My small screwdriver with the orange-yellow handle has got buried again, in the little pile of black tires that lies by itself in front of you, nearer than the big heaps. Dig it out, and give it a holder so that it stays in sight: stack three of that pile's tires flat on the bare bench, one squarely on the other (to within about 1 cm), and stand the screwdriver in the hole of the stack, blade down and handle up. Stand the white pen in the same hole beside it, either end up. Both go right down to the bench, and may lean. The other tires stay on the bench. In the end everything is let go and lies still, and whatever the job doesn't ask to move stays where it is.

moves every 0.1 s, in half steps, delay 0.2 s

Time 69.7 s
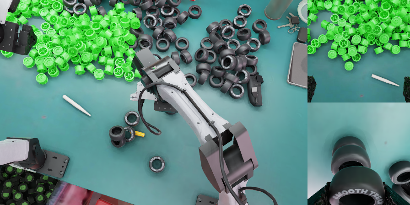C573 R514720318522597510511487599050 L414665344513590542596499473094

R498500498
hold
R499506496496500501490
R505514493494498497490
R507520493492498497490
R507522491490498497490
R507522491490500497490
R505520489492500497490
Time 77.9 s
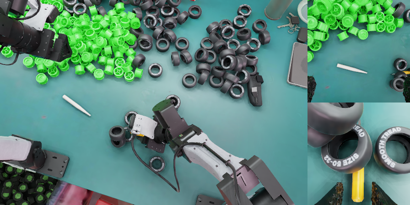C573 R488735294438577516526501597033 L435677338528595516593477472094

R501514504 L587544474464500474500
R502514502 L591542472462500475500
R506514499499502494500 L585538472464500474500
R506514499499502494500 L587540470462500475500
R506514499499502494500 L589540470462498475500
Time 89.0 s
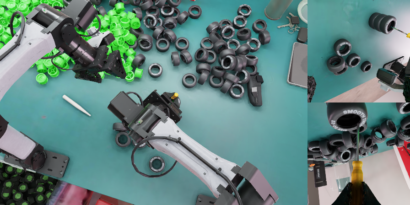C573 R515701316544562565430478568012 L470694326554579472580441491094

R502552498486500488490
R502550498486500488490 L477502507505486505460
R501548496488500487490 L453506514510474511460
R503542496489502489490 L434514517510460515460
R503534496491502491490 L421512525515450518477
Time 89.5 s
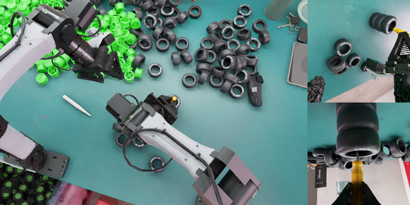C573 R515712316550563559429491569012 L469695326554579471581442493065

R504518497493502495490 L419518529513446519486
R502506498 L421524529511446521500
R502500498498500500520 L421528531509446523500
R503500496498500500520 L421526531509444523500
R491484481498500500516 L421524531511444523500
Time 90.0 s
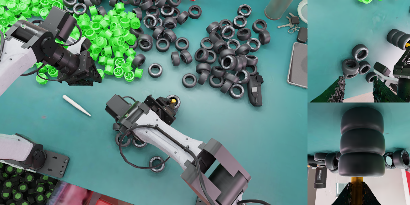C573 R515717316553563557428497570014 L457700326552584486585450516033

R480466468 L421524529511444525500
R488444455495500507500 L419524529511442523500
R499432444494498515500 L415526531513442520500
R536432441488500530500 L413526530513440520500
R563426443488500546500 L413524530515440520500
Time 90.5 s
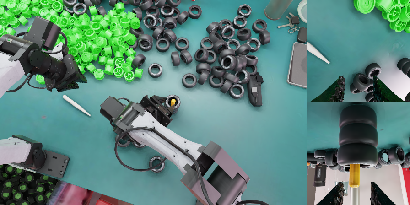C573 R512713314552564557427497569031 L444707328543590501582460542033

R556452454489500536500 L437512529514456516500
R550470463484498532500 L435514529512456517500
R536486467482494533500 L431518529512454517500
R543488458477492539500 L417528525511446519500
R545474458478492549500 L412528524511442521500
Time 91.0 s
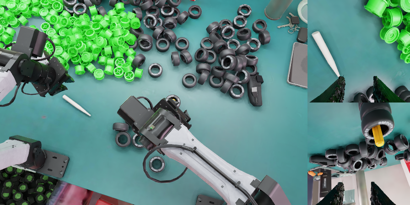C573 R520701306537576554430484570031 L434712329535593513569465563033

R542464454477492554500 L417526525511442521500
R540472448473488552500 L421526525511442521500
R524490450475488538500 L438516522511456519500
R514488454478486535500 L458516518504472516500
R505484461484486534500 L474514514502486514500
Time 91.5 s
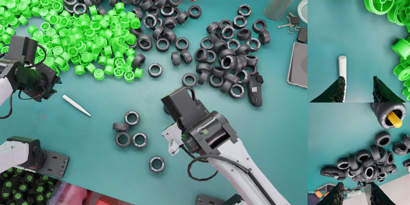C573 R532693301515588545437473573031 L422720330522595520549471582033

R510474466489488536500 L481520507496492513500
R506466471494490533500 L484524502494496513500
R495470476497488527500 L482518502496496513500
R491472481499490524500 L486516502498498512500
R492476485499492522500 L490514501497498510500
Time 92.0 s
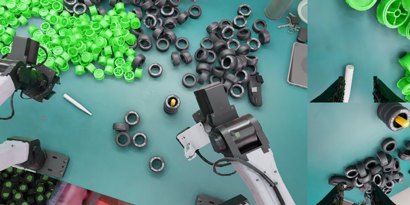C573 R537691296500593537440470574031 L421724330519597518545476586033

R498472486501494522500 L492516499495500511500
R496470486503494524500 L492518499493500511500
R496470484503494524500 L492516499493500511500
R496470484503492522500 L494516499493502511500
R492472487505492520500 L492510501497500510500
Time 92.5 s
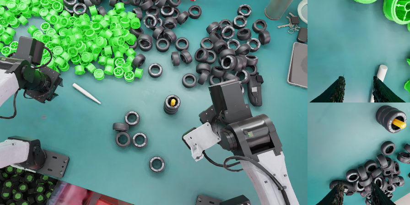C573 R539689295493594534441469575031 L422727329518597513547480586033

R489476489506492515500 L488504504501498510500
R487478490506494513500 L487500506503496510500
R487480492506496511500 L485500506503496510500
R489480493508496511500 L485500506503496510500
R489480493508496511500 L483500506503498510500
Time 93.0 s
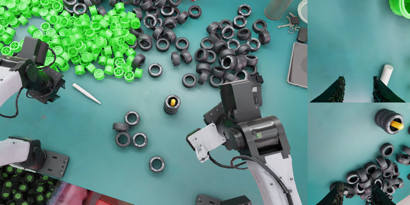C573 R540688295488594533442467574031 L423728329518598510549482586032

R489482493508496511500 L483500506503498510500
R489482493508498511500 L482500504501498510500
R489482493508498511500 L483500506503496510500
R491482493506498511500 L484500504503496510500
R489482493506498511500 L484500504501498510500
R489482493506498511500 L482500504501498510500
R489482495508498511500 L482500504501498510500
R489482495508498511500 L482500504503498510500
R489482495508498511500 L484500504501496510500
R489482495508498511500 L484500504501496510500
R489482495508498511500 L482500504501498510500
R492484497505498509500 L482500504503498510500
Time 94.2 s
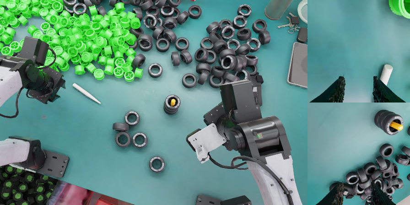C573 R539688294487594533442466574031 L423728329518598510549482586032

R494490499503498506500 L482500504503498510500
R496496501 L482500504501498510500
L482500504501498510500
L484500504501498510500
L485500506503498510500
